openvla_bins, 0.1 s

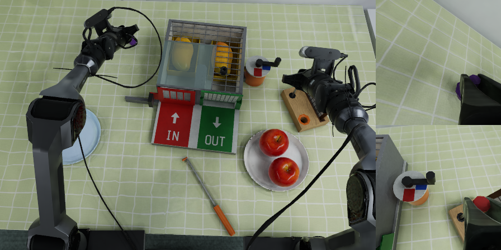R 320 -135 831, 7 -35 93, 99 12 -3, 18. L -205 -299 987, 13 -46 88, 87 -36 -32, 14. Camera 850, 0 -38 -92

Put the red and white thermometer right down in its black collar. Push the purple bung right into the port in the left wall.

128 128 128 128 128 128 16 129 129 129 121 135 118 0
